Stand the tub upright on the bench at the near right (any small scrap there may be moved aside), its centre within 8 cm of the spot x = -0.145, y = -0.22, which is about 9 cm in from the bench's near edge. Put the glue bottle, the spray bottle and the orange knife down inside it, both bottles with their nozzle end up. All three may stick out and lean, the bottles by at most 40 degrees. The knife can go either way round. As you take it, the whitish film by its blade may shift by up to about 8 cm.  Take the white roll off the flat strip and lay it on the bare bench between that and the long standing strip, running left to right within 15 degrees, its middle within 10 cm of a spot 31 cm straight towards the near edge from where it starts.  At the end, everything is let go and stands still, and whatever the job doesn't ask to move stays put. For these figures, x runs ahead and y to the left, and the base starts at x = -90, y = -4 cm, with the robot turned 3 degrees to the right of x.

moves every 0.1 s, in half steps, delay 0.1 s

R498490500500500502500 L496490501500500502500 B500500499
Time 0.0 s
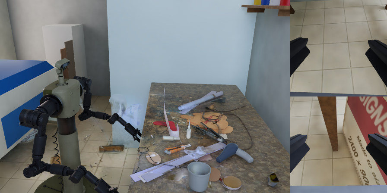C521 R459817579571570490486499401079e328756596 L494814782572568488482502402079e363756810 E500526

R492482499501500506500 L485486506501498508500
R489478498501500506500 L483484507502498510500
R489480498499500506500 L485484506500498510500
R489480498499500508500 L485484506499498508500
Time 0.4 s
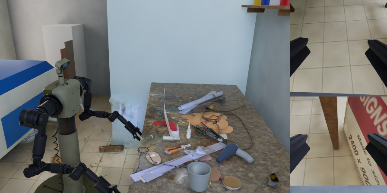C521 R458812580568573491486500401079e329756596 L492808782569572488482501402079e365756810 E500526

R491478497499500508500 L485484506501500508500
R491480497499502506500 L483486507502500510500
R491484497501502504500 L485488506501498508500
R491482497501500506500 L486486504501498508500
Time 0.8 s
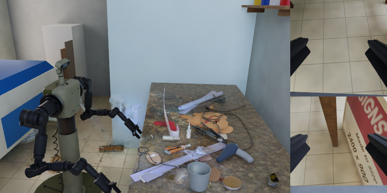C521 R456807580565576490486500401079e332756596 L490803782566575489482501402079e368756811 E500526

R492478499501500508500 L485484505501498508500
R492476499499500506500 L485482506501498508500
R491480497499500506500 L485484506502500510500
R491480497501502506500 L485482505499500508500
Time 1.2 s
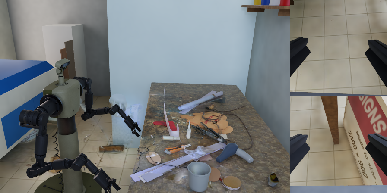C521 R455801581561579492486500401079e335756595 L488798783562578490482501402079e371755811 E500526

R491478497501502506500 L485482505499498508500
R491478497499500506500 L485482506502498510500
R493482497499500506500 L487486506501498508500
R493480495501500506500 L486486504501498508500
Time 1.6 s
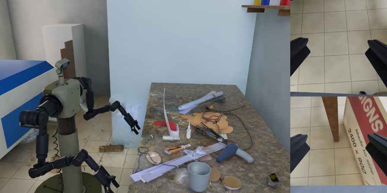C521 R454796582558581492486500401079e340755593 L486793783558581490483500402079e376754805 E500526

R491478495501502506500e521492476 L485484505501500508500
R491476497499502506500 L486480504499498508500e502486285
R491476497499500506500 L479486493494492511500
R493478497501500506500 L483482495497498509500
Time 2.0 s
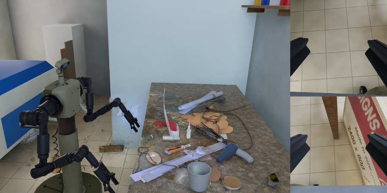C521 R452790581554583492485500401079e344753590 L484787785554584492482501402079e378751781 E500526

R493478497499500506500 L484482501499498508500
R491478497499502506500 L484484499498496511500
R491478497501502506500e519482479 L484484503499498508500e519484495
R495480497501500506500e522486474 L486484502501500508500
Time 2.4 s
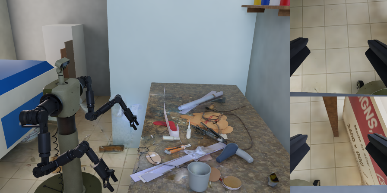C521 R451785582551586493484501401079e349750588 L482782784550586492483500401079e384745769 E500526

R495476495499500506500 L488480502501500508500
R495474497499502506500 L488478500499498508500
R493476497501500508500 L488480500499498508500
R495476495501500506500 L488480502501500508500
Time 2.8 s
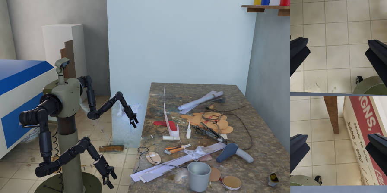C521 R450779582547588494485501401079e355747585 L481777785545589492483500401079e390742769 E500526

R495474497499502506500 L488480502502500510500
R495476497499502506500 L490480502500500510500e530498534
R497478496501500506500e523480476 L490484502499500508500e523506545
R497478496501500506500e522478472 L490484504501500508500
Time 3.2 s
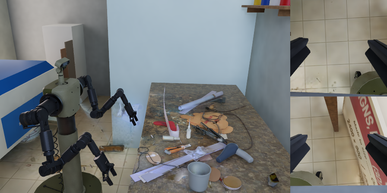C521 R449773582544590494485501401079e362744583 L479772785541591493483500401079e397740772 E500526

R497476494499502506500 L494480499501498508500
R499474494499502506500 L496478499501498508500e531492531
R499474494501500506500 L494478501499500508500e533492541
R497476496501500506500 L492480503502502510500
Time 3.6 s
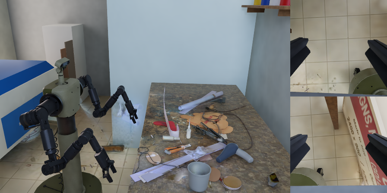C521 R449767582540592495485501401079e368739579 L479766785537593494483500401079e403738777 E500526

R497476496499502506500 L494478503502500510500
R499474496499502506500e527470479 L496478501501498508500
R499478496501502506500e521472476 L496482499499498506500e524486523
R499478494 L494480501e523490527
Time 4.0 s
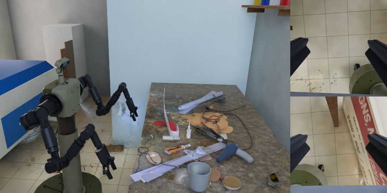C521 R449762582536593495484501401079e374735577 L479760784532595494484499401079e410734779 E500526

R499476494 L494480503
R499476496 L496478501
R499474496 L496478501
R499474496 L494478501
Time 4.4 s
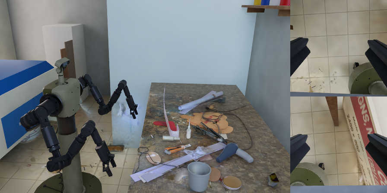C521 R449756582535593495485501401079e377731575 L479755785532595494483499401079e414731782 E500526

R499474496e511476480 L494478501
R499476496e510474476 L496478499e518486513
R499480494 L496482499e514488514
R499478494 L494482501
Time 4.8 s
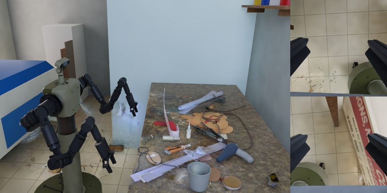C521 R449750582536593495485501401079e380726573 L479749785532595494484499401079e418727782 E500526

R499476496 L496480501
R499474496 L496478501
R499474496e508472476 L496478501
R501474496e508470472 L496478501
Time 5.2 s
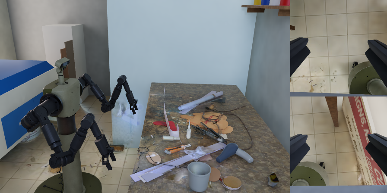C521 R449744582536593495484501401079e383722572 L479743785532595494483499401079e421724782 E500526

R499474494 L496478501
R499474496 L496478501
R499478496 L496480501
R499480496e505474479 L496482501
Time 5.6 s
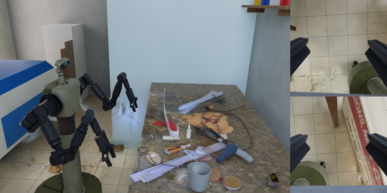C521 R449739582536593495485500401079e386717568 L479737785532595494483500401079e425719782 E500526

R501476496e504468473 L496478499
R501474494 L494478499
R499474494 L496478501
R499474496 L496478501
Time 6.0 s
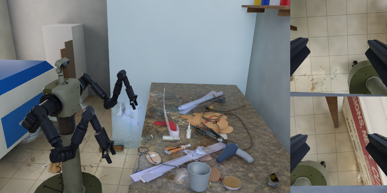C521 R449733582536593495485500401079e388711565 L479732785532595494483500401079e427715781 E500526

R499474496e505466479 L496476501
R499474496e502464473 L496476501
R501476494 L496482499
R501476496 L498482498
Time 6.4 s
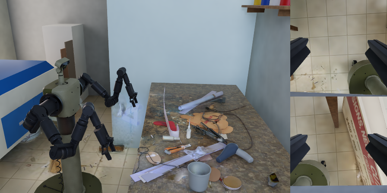C521 R449727582536593495485500401079e389705563 L479726785532595494483500401079e430710780 E500526

R499476496 L498478500
R499474496e499466480 L498476500
R499474496e496462474 L500478498
R501474492 L500478498
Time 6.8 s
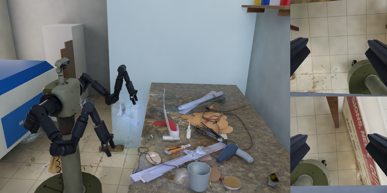C521 R449721582536593495485500401079e391699561 L479720785532595495484500401079e432704777 E500526

R501474494 L498478498
R499474496 L498478498
R499478496e497466482 L498480498
R501478496e492464477 L500482498
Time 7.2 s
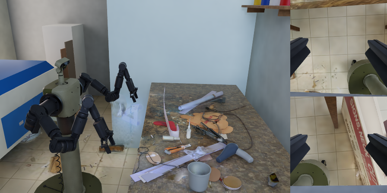C521 R449716582536593495485500401079e392693560 L480715785532595495484500401079e433697773 E500526

R501476496 L500480498
R501474496 L498478498
R499474496 L500476498
R499474496e494464485 L500478498
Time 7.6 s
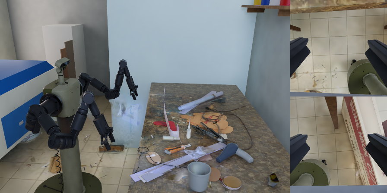C521 R449710581536593495485500401079e392687558 L480709785532595495484500401079e434691771 E500526

R501474496e491460481 L500478500
R501472494 L500478500
R499478496 L500482498
R502478498 L498482498496492503500
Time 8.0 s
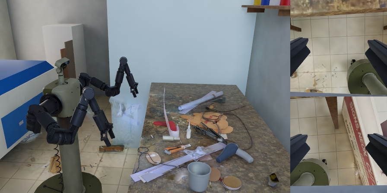C521 R449704581536593495485500401079e392680556 L481703785532595495484500401079e435685770 E500526

R501476496e492468489 L498478498494484503500
R501474496500502498500e489466483 L500478498492482503500
R501484494 L498488498494488501500
R499486496 L498488498496488501500
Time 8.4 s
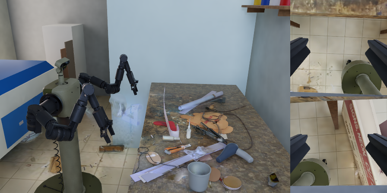C521 R449699582537593495485500401079e391674555 L481698785533594494495495400079e435680769 E500526

R499478496 L498482498494484503500
R501474496500502498500e488462486 L500478498492482503500
R501482496e485468482 L498486498494488503500
R501480494 L498486498496488501500
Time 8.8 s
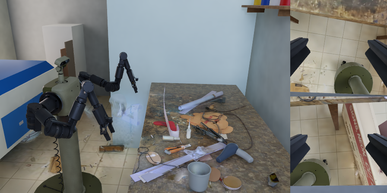C521 R449694582537593494485500401079e390669554 L481693785533594494506491401079e435675769 E500526

R501476496 L500482498494484501500
R501474496 L500478498492484503500
R501484496500500498500e488472486 L498486498494488503500
R501484496e485470484 L498486498494488501500
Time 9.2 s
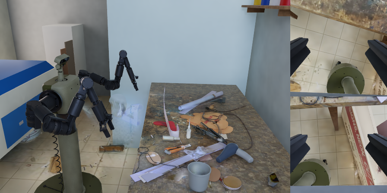C521 R449690582538592495486500401079e389664553 L481689785534594494517487402079e435671769 E500526

R499478494 L498482498492484501500
R501472496 L498476498494482503500e504478510
R501482496 L498486498496488503500e506490511
R501482496500502498500 L498488498494490503500
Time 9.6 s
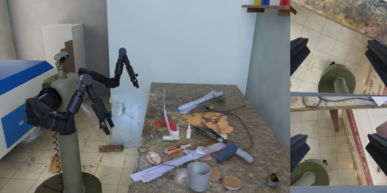C521 R449685582539592495486500401079e388658552 L482684785536593494528483406079e435667769 E500526

R501478496 L500482498492484501500
R499474496e488462490 L500478498492482501500
R501484496e488470490 L498486498496488503500
R501480494 L498486498496488503500e503488508
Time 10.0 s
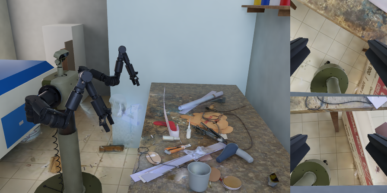C521 R449680582540592494486500401079e387653551 L482679785536593493538479410079e435663769 E500526

R501476496500502498500 L498482498492484501500e504484510
R501474496 L498478498492484503500
R501482494 L498486498496488503500
R501484496 L500486498496488503500
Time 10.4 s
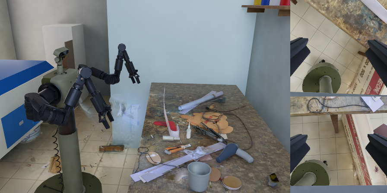C521 R449676582540591494486500401079e387648550 L482675785537593494548475416079e435659769 E500526

R501478496 L500482498492484503500
R501472496500502498500 L498476498492482501500e504480510
R501482496e491476491 L498486498496488501500e506492513
R501484496e488474490 L498490500496490503500
